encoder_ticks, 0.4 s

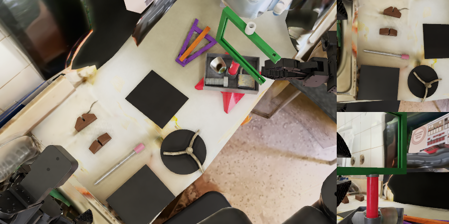R joints -70 -85 124 -66 -129 37 86, 330 -455 164, 64 77 1, 1 1 -100, 32. L joints 6 136 34 -137 107 45 -24, 309 133 337, 12 -31 -94, -97 -23 -5, 105. Camera 146 6 1040, 25 -18 -95, -57 -82 0
1255,1085,3462,1300,578,2466,3032,32,2113,3600,2437,485,3261,2558,1774,105

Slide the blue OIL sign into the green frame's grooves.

1254,1079,3462,1309,587,2472,3044,36,2113,3600,2437,485,3261,2558,1774,105
